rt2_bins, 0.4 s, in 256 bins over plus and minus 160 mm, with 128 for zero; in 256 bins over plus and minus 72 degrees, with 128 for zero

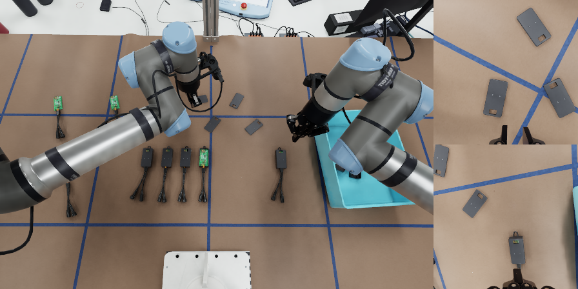R 454 -274 140, -20 18 -96, -17 -97 -14, 0. L 625 56 66, 1 -1 -100, -90 -44 -1, 25. Camera 193 -21 796, 34 -1 -94, -1 -100 1

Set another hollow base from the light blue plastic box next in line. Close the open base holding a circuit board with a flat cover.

0 114 54 115 106 130 103 255 136 129 126 128 129 124 179
